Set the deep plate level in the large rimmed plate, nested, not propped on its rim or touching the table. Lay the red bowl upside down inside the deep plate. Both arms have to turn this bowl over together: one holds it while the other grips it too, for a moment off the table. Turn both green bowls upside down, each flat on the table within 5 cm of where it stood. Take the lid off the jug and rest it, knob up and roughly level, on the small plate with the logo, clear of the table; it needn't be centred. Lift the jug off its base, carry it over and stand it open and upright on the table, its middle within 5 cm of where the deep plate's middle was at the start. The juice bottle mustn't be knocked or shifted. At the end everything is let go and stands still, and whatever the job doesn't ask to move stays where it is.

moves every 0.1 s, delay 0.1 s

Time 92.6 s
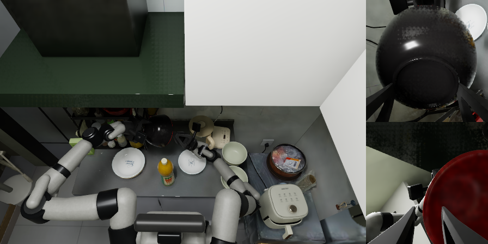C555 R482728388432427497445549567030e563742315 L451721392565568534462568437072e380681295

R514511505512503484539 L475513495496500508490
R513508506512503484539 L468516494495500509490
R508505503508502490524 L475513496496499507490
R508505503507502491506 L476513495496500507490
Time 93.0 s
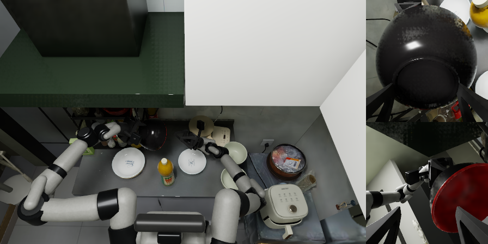C555 R486731389419442491456549575068e566737316 L442726390557576530455560434072e381679293

R508508502509502488500 L472516493495500508490
R509507503508502489500 L472515496496499507490
R510504504509502490500 L474517495495500508490
R509507503510502488500 L473521494494500509490
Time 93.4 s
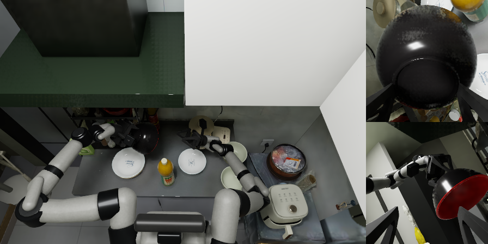C555 R488735390411456487465546582069e569733316 L431732388548584525449550430072e381678292

R509507503508502490500 L476518496496499508490
R509506504508502489500 L478520497495500508490
R509508504509502487500 L477525497494501509490
R508506504508502489500 L480520500496500507490
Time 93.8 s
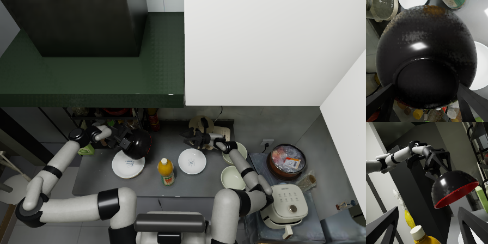C555 R491738391406470485473542587069e571730316 L422739388537591520445539426072e381679293

R508506504508502489500 L486523499496500507490
R508508504509502487500 L485527501495500509490
R507506504508502490500e506494498 L487524503496500507490
R507504503509502490500e506494498 L490527503496499506490
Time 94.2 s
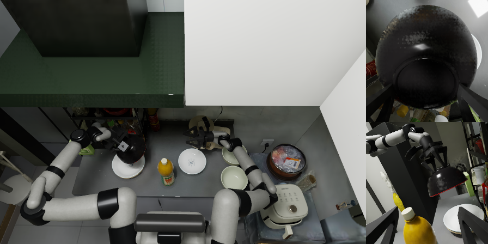C555 R494741392402486485481536591069e574726316 L416750387527595514441528424072e380686296

R507507503510502488500 L490530505496499508490
R507507502507502489500 L492525505496499507490
R508505503508502489500 L494527504496500506490
R508506503510502488500 L493531505496500507490
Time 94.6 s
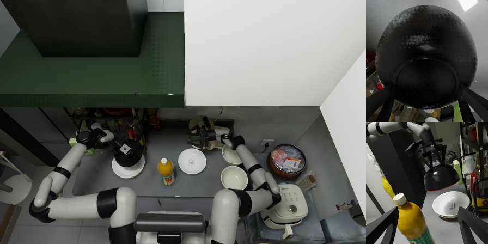C555 R497744394401505488489527596069e576723316 L412761389514599509438516423072e380697300

R507506503508501490500 L494527504496499506490
R507507502508501489500 L496529503496499505490
R507508503509502487500 L495533504496500506490
R507505502508502490500 L496529503496499505490
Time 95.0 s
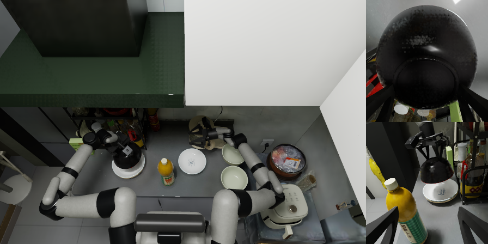C555 R500747395403521491495517598069e578719315 L409773391505600504438506422072e382706304

R508505502508501490500 L499530501497500504490
R508509502509501487500 L498534502497500504490e508516509
R507506502508501489500 L497529501497500503490e507511508
R509504501510501489500 L501526500
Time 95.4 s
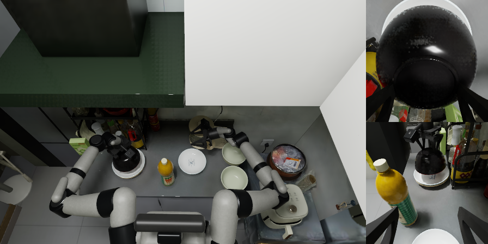C555 R502749396406535495498509600069e580715314 L407785390499600498439498421072e385712306

R512507500512501486500 L501525504
R516507497513499484500 L503519502
R518505496513498485500 L501511498
R520503493513497485500
